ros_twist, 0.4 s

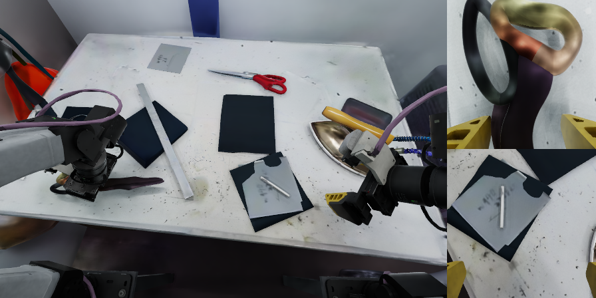R 212 -225 152, 40 46 -80, 80 -59 6, 94. L 238 340 47, 6 46 -88, 98 -20 -4, 54. Camera 53 -2 555, 48 3 -88, 2 -100 -2

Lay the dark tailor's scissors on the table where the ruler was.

right_twist: {linear: {x: 0.000, y: 0.000, z: 0.000}, angular: {x: 0.00, y: 0.00, z: 0.00}}
right_gripper: {position: 0.094}
left_twist: {linear: {x: 0.007, y: -0.019, z: -0.050}, angular: {x: 0.01, y: -0.01, z: 0.00}}
left_gripper: {position: 0.013}
